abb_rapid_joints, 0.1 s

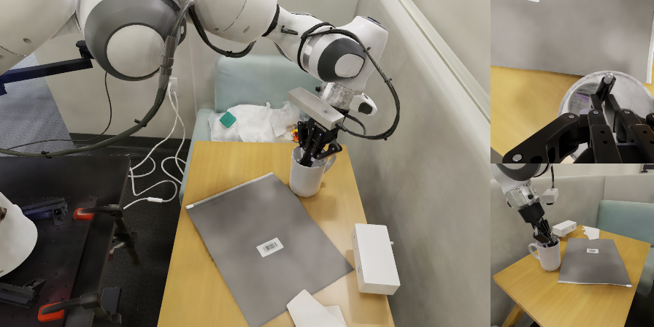R joints 17 62 5 -60 -10 103 -8, 637 217 108, -31 -18 -93, -52 86 0, 11. Camera 435 -380 713, 5 70 -71, 100 -8 0
MoveAbsJ [17.0,61.8,4.9,-60.0,-10.3,102.5,-7.7], vmax, fine, tool0;
g_MoveTo 11.4;

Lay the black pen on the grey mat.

MoveAbsJ [16.7,59.7,5.1,-64.1,-9.9,104.4,-6.4], vmax, fine, tool0;
g_MoveTo 0.0;
